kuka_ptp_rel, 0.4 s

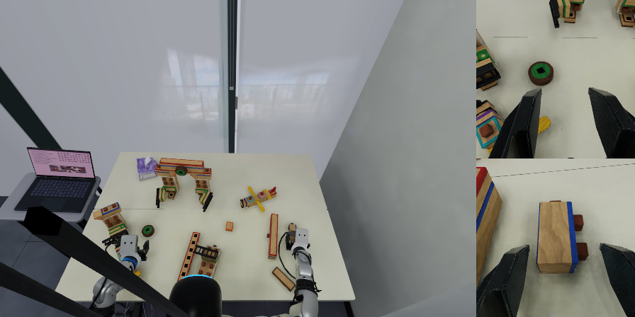R joints -24 -55 9 29 56 20 5, 369 -356 34, 85 -12 -51, -14 -99 -1, 58. L joints -10 60 33 -29 -91 71 33, 305 261 148, 86 0 -51, 0 -100 0, 40. Camera -62 -68 1000, 68 -4 -73, -3 -100 2

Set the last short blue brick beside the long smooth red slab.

R: PTP_REL {A1 -2.93, A2 2.21, A3 1.42, A4 5.90, A5 -2.24, A6 -2.47, A7 2.25}
R: GRIP(58.6)
